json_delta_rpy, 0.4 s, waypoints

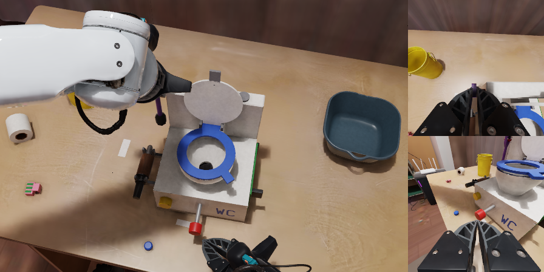R 304 -15 78, 48 72 -50, 83 -56 0, 0. L 514 135 202, 50 4 -86, 7 -100 0, 8. Camera 93 -59 809, 49 12 -86, 24 -97 0

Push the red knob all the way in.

{"right": {"position": {"x": 20.7, "y": 20.6, "z": -10.0}}, "left": {"position": {"x": 0.8, "y": 0.0, "z": 0.7}, "rotation": {"roll": -0.1, "pitch": 0.1, "yaw": -0.3}, "grip": 0.26}}
